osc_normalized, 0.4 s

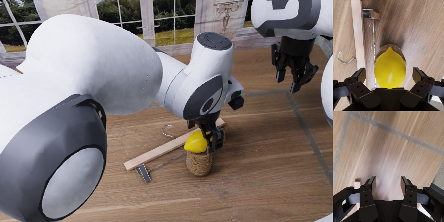R 471 -409 254, -11 -6 -99, -94 -33 12, 45. L 406 -165 146, 1 0 -100, -94 -34 -1, 85. Camera -89 13 879, 63 -11 -77, -17 -99 0

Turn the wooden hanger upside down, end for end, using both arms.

[0.001, 0.019, -0.009, 0.000, 0.000, 0.000, -0.06, 0.026, 0.206, 0.297, -0.009, 0.001, -0.006, -1.00]
